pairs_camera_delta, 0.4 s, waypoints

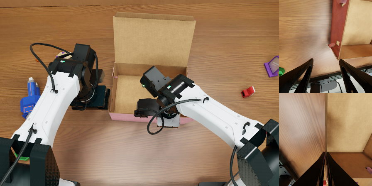R 87 78 840, 0 34 94, 6 -94 34, 2. L -135 41 820, 16 38 91, 98 0 -17, 61. Camera 902, 0 -35 -94

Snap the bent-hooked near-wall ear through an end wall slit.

R: position x=+0 y=+2 z=-1 rotation rx=-0.7 ry=-0.4 rz=-0.7 grip=-2 | L: position x=+22 y=-1 z=-8 rotation rx=+2.5 ry=-8.7 rz=+2.4 grip=+1
